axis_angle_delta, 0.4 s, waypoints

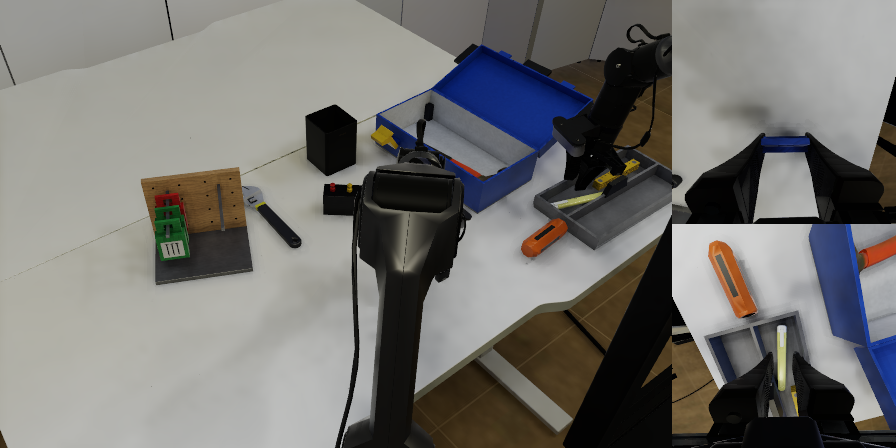R 280 -341 66, 4 17 -98, 97 -24 0, 22. L 281 35 37, 0 -3 -100, -100 1 0, 46. Camera -230 524 803, 61 -41 -68, -56 -83 0

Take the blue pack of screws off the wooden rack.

right position: 0.0 0.0 0.0; gripper: 2.2
left position: 0.0 -1.2 -2.1; rotation: -0.36 0.11 0.92 1.5; gripper: 4.3
